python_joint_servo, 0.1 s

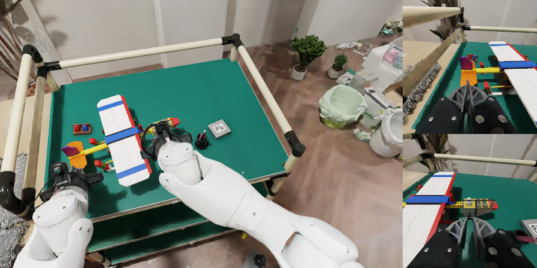R joints -42 -83 36 -68 63 34 -43, 654 17 108, 79 12 -60, 17 -99 2, 14. L joints 70 -58 -65 -96 -61 38 44, 585 265 109, 81 13 -57, 16 -99 0, 0. Camera 183 14 767, 56 -15 -82, -24 -97 1
right.servo_j([-0.742, -1.441, 0.623, -1.179, 1.102, 0.587, -0.754])
right.gripper.move(0.014)
left.servo_j([1.227, -1.011, -1.141, -1.680, -1.060, 0.655, 0.769])
left.gripper.move(0.000)

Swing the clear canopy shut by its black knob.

right.servo_j([-0.674, -1.486, 0.647, -1.092, 1.131, 0.637, -0.745])
right.gripper.move(0.010)
